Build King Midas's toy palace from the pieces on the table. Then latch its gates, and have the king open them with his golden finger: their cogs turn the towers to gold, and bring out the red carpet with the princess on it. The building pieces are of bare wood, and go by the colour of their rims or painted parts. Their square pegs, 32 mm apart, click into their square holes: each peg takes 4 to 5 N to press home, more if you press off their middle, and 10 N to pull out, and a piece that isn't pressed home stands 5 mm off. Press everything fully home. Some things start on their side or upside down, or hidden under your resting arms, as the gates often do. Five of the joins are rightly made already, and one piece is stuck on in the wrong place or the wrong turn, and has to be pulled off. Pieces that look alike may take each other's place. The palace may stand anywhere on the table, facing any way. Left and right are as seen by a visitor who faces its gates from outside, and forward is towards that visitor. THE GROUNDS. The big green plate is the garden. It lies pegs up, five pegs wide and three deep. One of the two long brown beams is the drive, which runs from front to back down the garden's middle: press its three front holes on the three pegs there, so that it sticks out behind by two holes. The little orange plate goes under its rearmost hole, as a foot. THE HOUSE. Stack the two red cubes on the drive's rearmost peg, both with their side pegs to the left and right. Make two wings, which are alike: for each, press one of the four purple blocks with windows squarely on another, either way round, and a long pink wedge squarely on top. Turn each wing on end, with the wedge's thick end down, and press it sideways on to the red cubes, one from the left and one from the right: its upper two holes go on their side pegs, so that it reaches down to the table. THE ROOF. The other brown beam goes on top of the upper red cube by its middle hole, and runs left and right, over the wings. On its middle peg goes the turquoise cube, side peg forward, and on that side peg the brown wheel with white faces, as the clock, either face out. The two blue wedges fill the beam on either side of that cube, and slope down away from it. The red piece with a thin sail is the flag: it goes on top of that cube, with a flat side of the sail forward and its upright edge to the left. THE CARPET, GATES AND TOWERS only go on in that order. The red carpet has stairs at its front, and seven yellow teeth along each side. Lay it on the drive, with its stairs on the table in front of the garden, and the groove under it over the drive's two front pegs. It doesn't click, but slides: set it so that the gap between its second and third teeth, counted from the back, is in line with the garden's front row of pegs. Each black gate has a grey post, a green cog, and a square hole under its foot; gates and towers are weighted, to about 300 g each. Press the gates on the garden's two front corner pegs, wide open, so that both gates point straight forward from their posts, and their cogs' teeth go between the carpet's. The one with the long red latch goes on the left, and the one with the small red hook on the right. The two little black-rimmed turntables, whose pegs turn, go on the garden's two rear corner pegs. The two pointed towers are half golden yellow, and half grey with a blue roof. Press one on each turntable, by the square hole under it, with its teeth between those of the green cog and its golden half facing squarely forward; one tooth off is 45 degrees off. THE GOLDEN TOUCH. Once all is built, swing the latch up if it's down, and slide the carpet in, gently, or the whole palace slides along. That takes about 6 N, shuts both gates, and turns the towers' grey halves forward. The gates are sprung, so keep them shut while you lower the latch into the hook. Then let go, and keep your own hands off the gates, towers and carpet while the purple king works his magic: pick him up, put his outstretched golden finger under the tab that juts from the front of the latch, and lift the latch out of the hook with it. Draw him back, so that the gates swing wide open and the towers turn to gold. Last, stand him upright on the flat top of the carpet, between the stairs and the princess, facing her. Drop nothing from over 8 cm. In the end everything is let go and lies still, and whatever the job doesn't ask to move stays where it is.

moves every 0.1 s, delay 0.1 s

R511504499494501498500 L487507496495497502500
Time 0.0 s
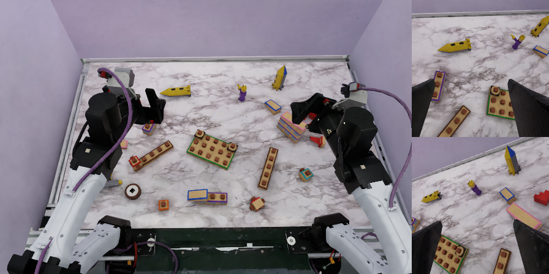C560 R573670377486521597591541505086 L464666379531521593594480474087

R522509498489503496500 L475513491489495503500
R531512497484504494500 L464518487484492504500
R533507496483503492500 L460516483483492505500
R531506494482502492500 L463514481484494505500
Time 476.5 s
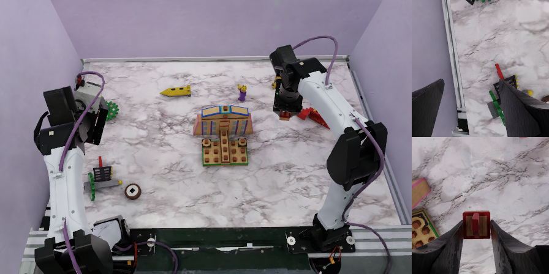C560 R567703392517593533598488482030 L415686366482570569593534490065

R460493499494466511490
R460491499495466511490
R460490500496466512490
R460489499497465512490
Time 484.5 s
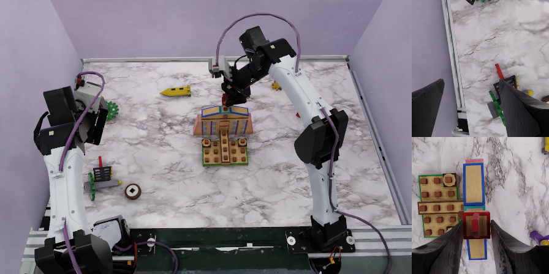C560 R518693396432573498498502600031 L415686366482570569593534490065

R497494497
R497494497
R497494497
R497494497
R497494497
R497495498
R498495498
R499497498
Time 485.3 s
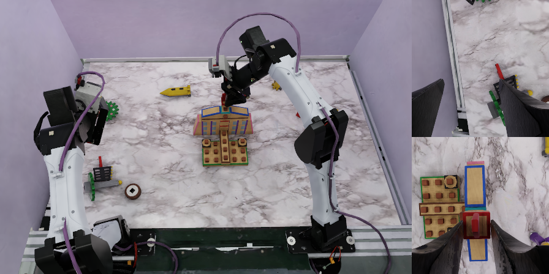C560 R517693396431572497498502600031 L415686366482570569593534490065

R500498498
R500498499
R500501498501500500490
R500504498502499501490
R500507497503499501490
R499506498504499501490
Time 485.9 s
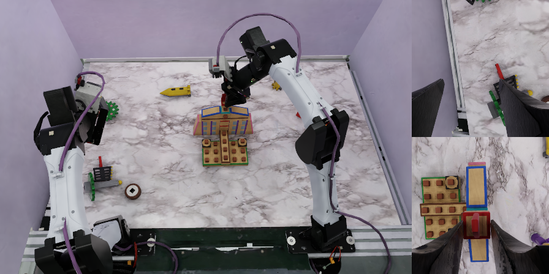C560 R517693395431572497497502600031 L415686366482570569593534490065

R498504501506499502490
R497502503505499502490
R498501504504499501490
R498501504503499501490
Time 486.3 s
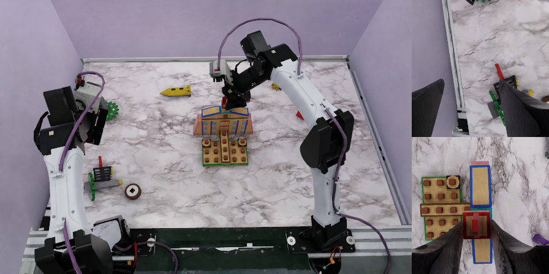C560 R517694394430571498497500600031 L415686366482570569593534490065

R499502503
R499502503
R499502502
R500502502
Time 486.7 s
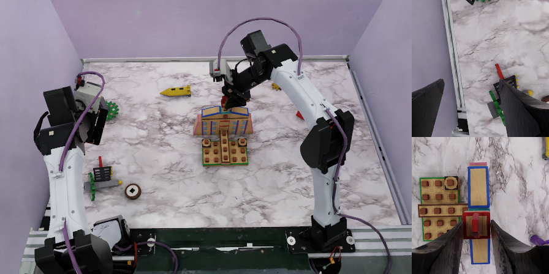C560 R517694395430571498496499600031 L415686366482570569593534490065

R500502502
R499502502
R499502502
R499502502
R499502502
R500502502
R500502501
R500503501
R500503500
R500503500
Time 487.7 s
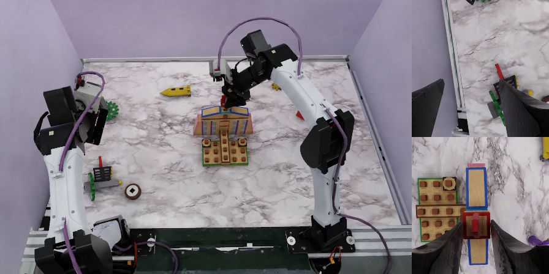C560 R517694395429571499496497600031 L415686366482570569593534490065

R501503499
R501503499
R501503499
R501503499
R501503499
R501503499
R501503499
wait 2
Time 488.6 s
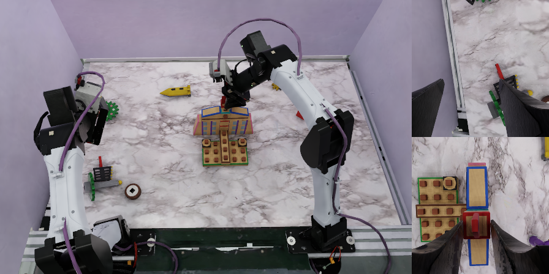C560 R517695395430571499496498600031 L415686366482570569593534490065

hold
hold
R501499500
R501500501
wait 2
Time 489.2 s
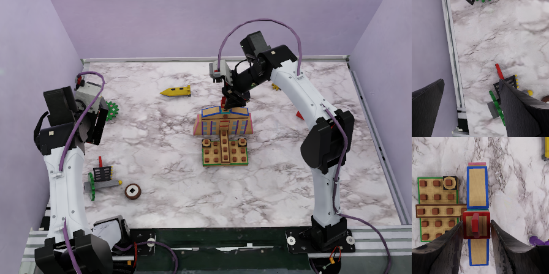C560 R517695395430571499496498600031 L415686366482570569593534490065

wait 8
R500503501499500499490
R500505501
R500506502
R500507502
R500509502498500499490
R500512502497500499490
R500514502497500498490
R499516502496500498490
R499518502496500498490
R499520503495500497490
R504528500494501495490
R508535497493502492490
R512541494492503489490
R516546493490503487490
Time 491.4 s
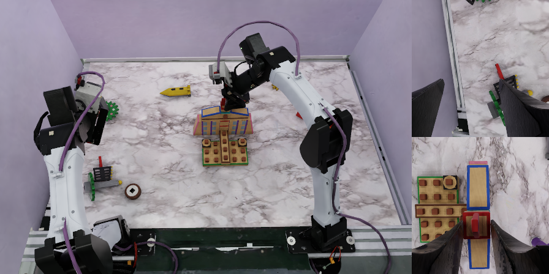C560 R517697395430571497495499600031 L415686366482570569593534490065

R520553491488504484490
R524560490485504481490
R522560489485504481490
R522559490485504482490
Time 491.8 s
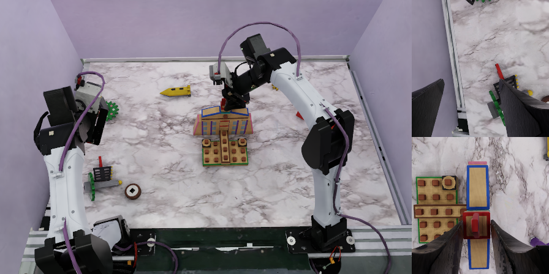C560 R517697395429571498495497600031 L415686366482570569593534490065

R521559490485504482490
R522558490485504482490
R516547493488503486490
R511535496491502490490
R506523499494502494490
R501513502498501497490
R500507502498501498490
R500502502498501498490
R501503503498501498490
R501503502498501498490
R501511501497501497490
R502517500496501497490
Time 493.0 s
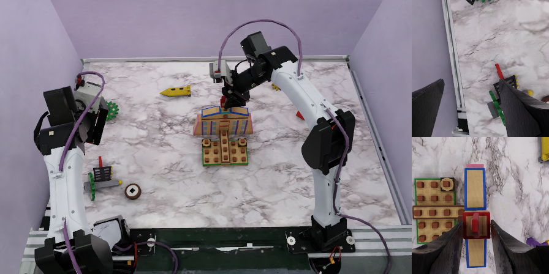C560 R516695396429570500495495600031 L415686366482570569593534490065

R502517500496501497490
R502516500496502497490
R502516500496501497490
R502515501496501497490
R502514501497501497490
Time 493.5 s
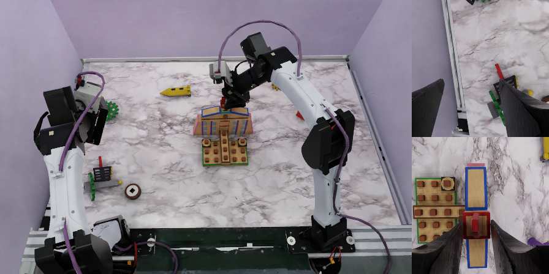C560 R517696395429570499495496600031 L415686366482570569593534490065

R501513501497501497490
R501514501496501497490
R502513501496502497490
R502513501497502497490
R502513501497501497490
R502514501497501497490
R502514501497501497490
R502514501496502497490
R502514501496502497490
R502513501496502497490
R502514501497501497490
R502513501497501497490
R502514501497501497490
R502514501496501497490
R502514501496502497490
R502513501496502497490
R501514501497501497490
R501513501497501497490
R502514501497501497490
R502513501497502497490
R502509501497501498490
R501504501498501499490
R501499501499500499490
R499494500500500500490
R500492499499500499490
R502493498498501498490
R503499498497502498490
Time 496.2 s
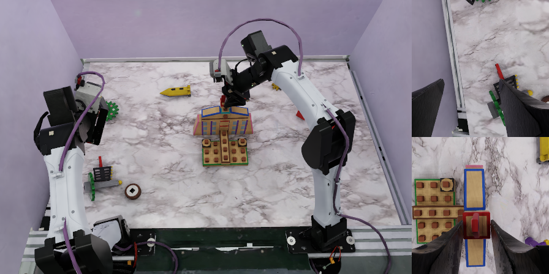C560 R516693396428570500495494600031 L415686366482570569593534490065

R503508498496501497490
R503512497496501497490
R503512497496501497490
R503512497496501497490
R503511498496501497490
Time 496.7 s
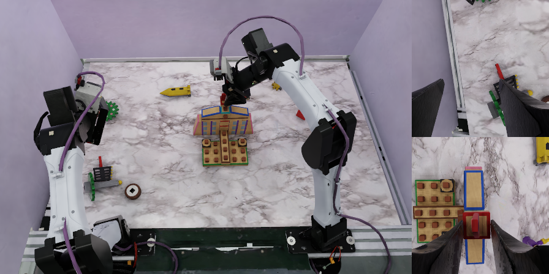C560 R516692396428569501495494600031 L415686366482570569593534490065

R503510498496501497490
R503510498496502497490
R503510498496501497490
R503510498496501497490
R503510498496501497490
R503510498496501497490
R503510498496501497490
R503510498496501497490
R503510498496501497490
R503510498496501497490
R502510498497501498490
R502509499497501498490
R501508500498501498490
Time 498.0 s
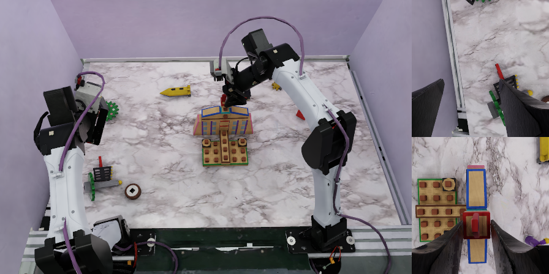C560 R517692395429570500495495600031 L415686366482570569593534490065

R501508501
R501508501
R502508501
R501508501
R501508501
R501508501
R502508501
R502508501
R501509501498501498490
R501511501497501498490
R501510501497501498490
R502509501497501498490
R501507501
R501505501
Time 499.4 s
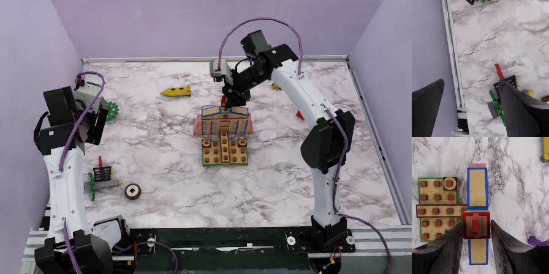C560 R517694395429571498495497600031 L415686366482570569593534490065

R500503501
R500503502
R500502501
R501502502
R501503502
R501503502
R500503501
R500503501
R500503502
R500503502
R500502502
R500503502
R500502502
R500502502
R500502502
R500502502
R500502502
R500502502
R500502502
R501501502
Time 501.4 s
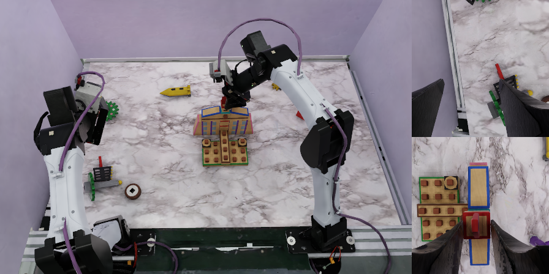C560 R517695395430571498495498600031 L415686366482570569593534490065

hold
R501499502
R500498501
hold
hold
hold
R501499501
R501499501
hold
hold
R501500501
R501500502501501500490
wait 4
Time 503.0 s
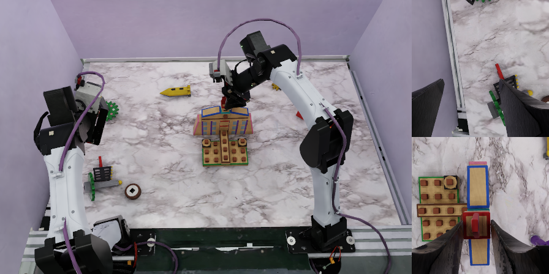C560 R517695395430571498496499600031 L415686366482570569593534490065

hold
hold
hold
hold
R500498499
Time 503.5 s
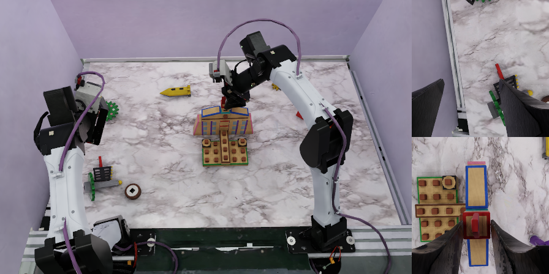C560 R517696395430571498496499600031 L415686366482570569593534490065

R500497499
R500497499
R500497499
R501496499
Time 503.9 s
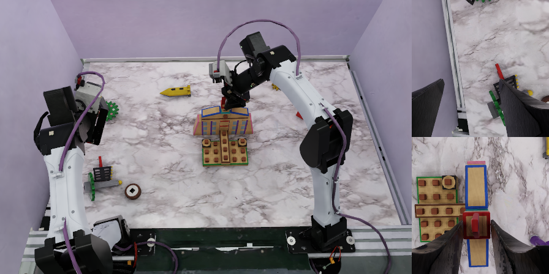C560 R517696395430571498496499600031 L415686366482570569593534490065

R501496499
R501496499
R500496499
R500495499
R500495500
R501495500
R501495500
R500495499
R500495499
R500495499
R500495500
R500495499
R500495499
R501495500
R501495500
R501495500
R500495499
R500495499
R500497500
R500499500
hold
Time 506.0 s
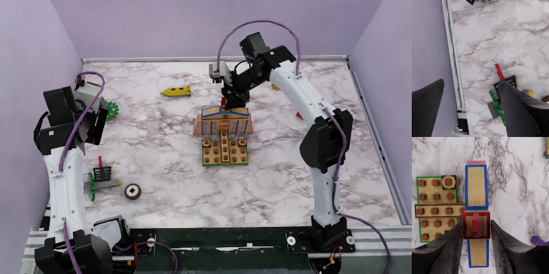C560 R517697395430572498496499600031 L415686366482570569593534490065

hold
R500498500500500500490
R500499501
R500501501499500500490
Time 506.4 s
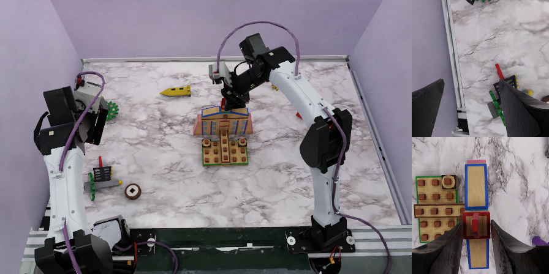C560 R517698395430572498496499600031 L415686366482570569593534490065

R500503501
R500503501
R500503501
R499503501
R499503501
R500503501
R500503501
R500503501
R499503501
R500503501
R500503501
R499503501
R500503501
R500503501
R499503501
R500503501
R500503501
R500503501
R499503501
R499503500
R500503501
R499503501
R499503501
R500503501
R500503501
R499503501
R500504500
R500505500
R500507500
R500507500
R504514498498500497490
R508522495495501494490
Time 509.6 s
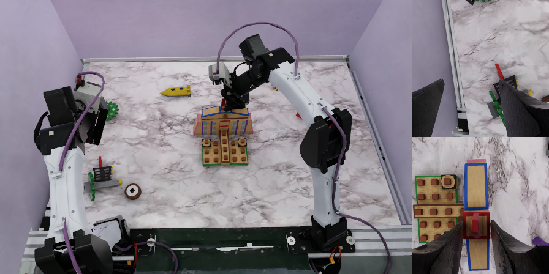C560 R517699395430572498497500600031 L415686366482570569593534490065

R512531493493501491490
R516538491491502488490
R519543489489502486490
R522550487487502483490
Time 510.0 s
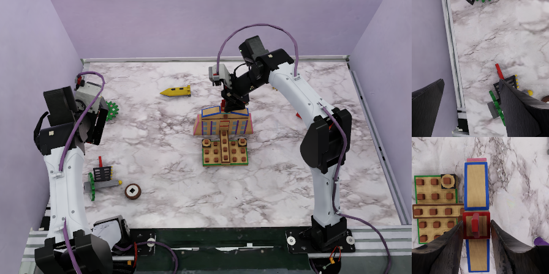C560 R517700395430572498497500600031 L415686366482570569593534490065

R521549488487502484490
R521549488487502484490
R521549488487502484490
R521548488487502484490
R516536491491501488490
R510525494494501492490
R505513497497500496490
R500502500500500499490
R500497500500500500490
R500492501
R500492501
R500493501
R499495501
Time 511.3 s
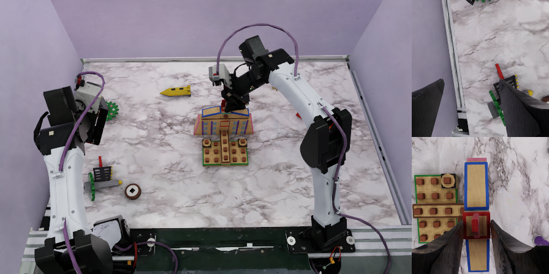C560 R517700395431572498497500600031 L415686366482570569593534490065

R498498501
R498498501
R498498501
R499498501
R499498501
R499498501
R498498501
R498498501
R498498501
R499498501
R499498501
R499498501
R499498501
R499498501
R499498501
R499498501
R498498501
R499498501
R499498501
R499498501
R499498501
R499498501
R499498501
R498498501
R499498501
R499498501
R499498501501499501519 L509508499496504500520
R499498501501499501519 L517517497491508500520
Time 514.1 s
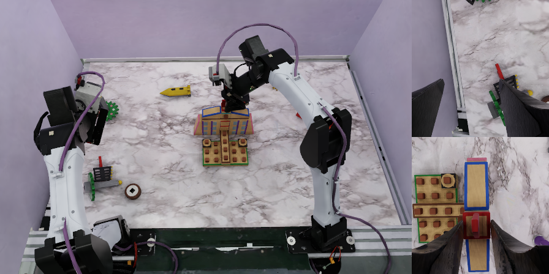C560 R517700395431572498497500600031 L415686366482570569593534490068

R499490502501499501518 L526527493486513501514
R499484502 L532536488481517501500
R501476501 L532540482478518502500
R504477496497499499500 L530540478477518502500
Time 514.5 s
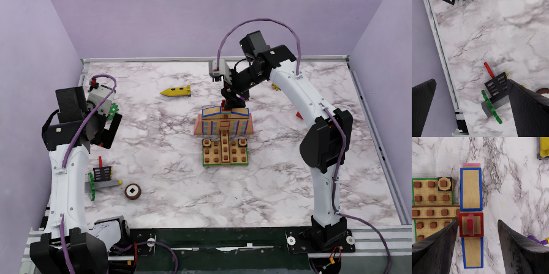C560 R516694397429571502497495600048 L422691365490576564591533475085

R513481491494502497500 L528538475477518503500
R521484488493504495500 L527536472477518503500
R535489486494509494500 L524533471478518504500
R545492489495514492500 L521530470479517504500
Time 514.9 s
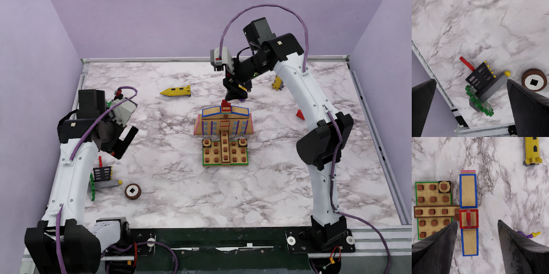C560 R517683398428570504498492600048 L432700361499587550584527453085

R546497490496516492500 L515525473482514504500
R548488490501518493500 L513523472482513504500
R547486489504519494500 L513523471482514505500
R541488491505517495500 L511521472483513505500
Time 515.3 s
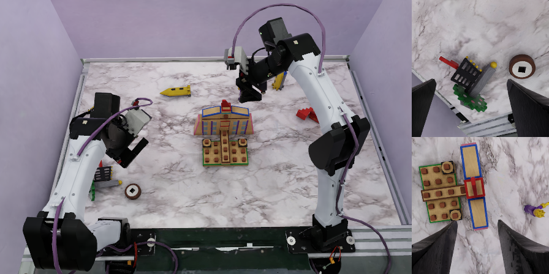C560 R530682394434575510511497599048 L438705356504593537576522438085

R542491492506518495500 L511523470482514505500
R543497493506519495500 L509522469482514505500
R540503493504518495500 L508520471483513505500
R541503491505519495500 L507521469483514506500
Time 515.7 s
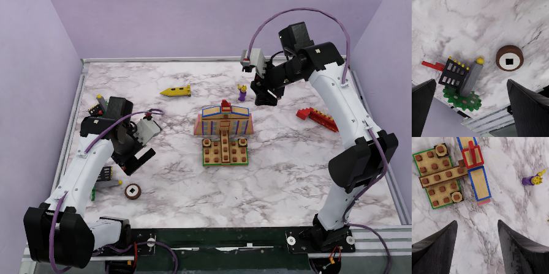C560 R542679389440577523527492596048 L442710350505597525566516427085

R542503490506520496500 L506522467482515506500
R538507489505518496500 L505521469483514506500
R540508488506519496500 L503525469483513506500
R539510488507520496500 L502528470484512506500
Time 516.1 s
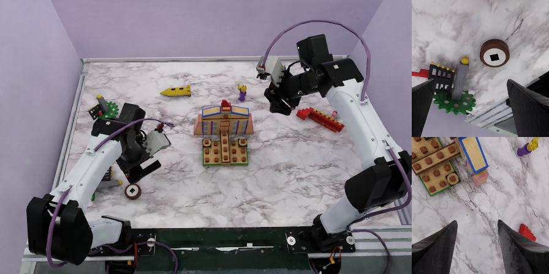C560 R553680384447577535541487590048 L446716345505599513555509417085

R536513488505518497500 L500526472486511506500
R536514488505518497500 L499525480490508505500
R533513491506517497500 L497521488494505503500
R530517490505517497500 L497519492496503503500
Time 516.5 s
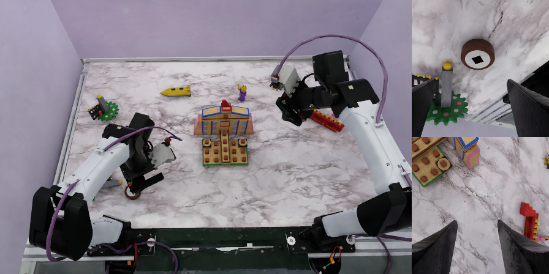C560 R562682378455576546554482582048 L447723339502600503548501412085

R523513494504513497500 L497514493496503502500
R519511497504511498500 L497512493496502502500
R518511499503510498500 L497512492497502502500
R518514498502510498500 L496512491496502502500
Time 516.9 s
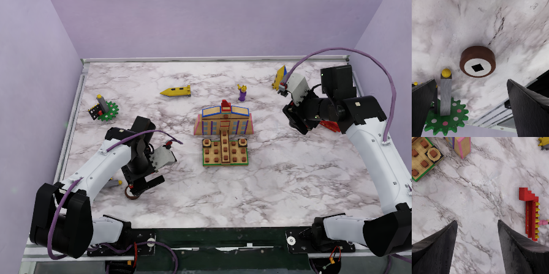C560 R568684375461575553562479575048 L447726339502600503547502412085

R517513497502509498500 L496511490496502503500
R513510499502507498500 L497508491496502503500
R512509499502507498500 L497506491496502503500
R511510499501507498500 L496505491495502503500
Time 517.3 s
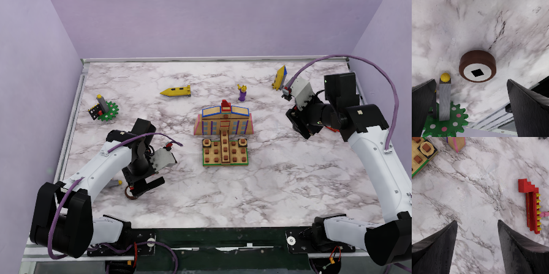C560 R571686373464575556566477572048 L447729339502600503546502411085

R512512498501507498500 L496504490495501502500
R513512497501507499500 L496504490495501502500
R512511499501507499500 L496504490495501502500
R510509501501506499500 L497504490495502502500
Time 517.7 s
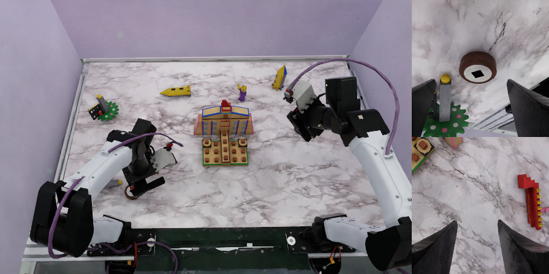C560 R572687372467574558568477569048 L447729339502600503546502411085

R508508502501504498500 L497503489495502502500
R507508502500504498500 L497503489495502502500
R507508502500503498500 L496503489495502502500
R507508502500503498500 L496503489495502503500
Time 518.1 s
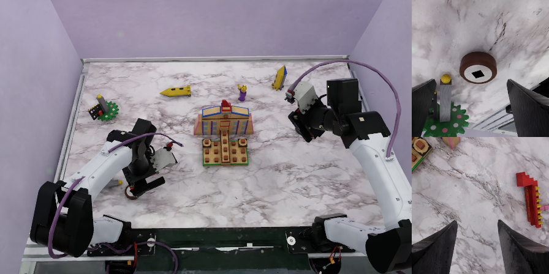C560 R573687372467574559570476568048 L447729339502600503546502411085

R506508501500503498500 L496503489495502502500
R506508501500503498500 L496503489495501502500
R506508501500503498500 L496503489495501503500
R506508501500503499500 L497503489495502502500
R506508501500503499500 L497503489495501502500
R505507501 L496503489495501502500
R505504502 L496503489495501502500
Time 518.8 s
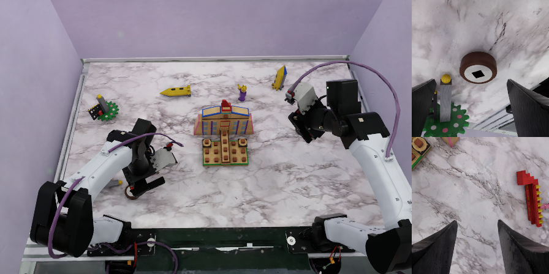C560 R574688372468574559570476567048 L447729339502600503546502411085

R505504502 L496503489495501502500
R505505501 L496503489495501502500
R504505501 L497503489495502502500
R504505501 L497503489495502502500
R504505501 L497503489495502502500
R504504501 L496503489495501502500
R504504501 L496503489495501502500
R504505501 L497503490496501502500
R504505501 L497503491496501502500
R504504501 L497503492496501502500
R504505501 L497503492496501502500
R504505501 L497502492496501502500
R504505501 L497502492496501502500
R504505501 L496508491496504503500
R504505501 L496513491496506503500
